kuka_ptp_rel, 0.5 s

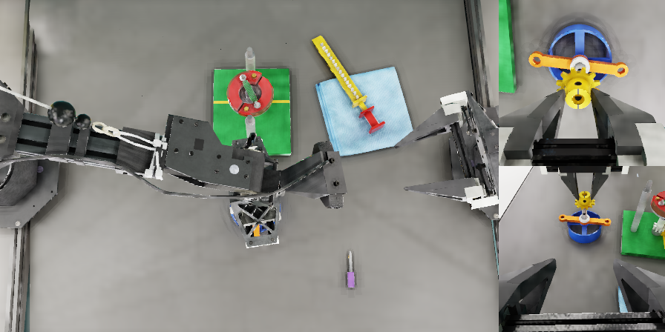R joints 6 -64 75 15 14 -16, -35 -224 202, -16 90 -40, 99 17 -1, 54. L joints -9 25 -9 0 73 -16, -69 -7 116, -1 -3 -100, -99 -13 1, 23. Camera -152 -14 805, 20 2 -98, -1 -100 -3

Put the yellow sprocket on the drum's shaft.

R: GRIP(55.3)
L: PTP_REL {A1 0.04, A2 0.17, A3 0.06, A4 -0.01, A5 -0.21, A6 0.04}
L: GRIP(0.0)
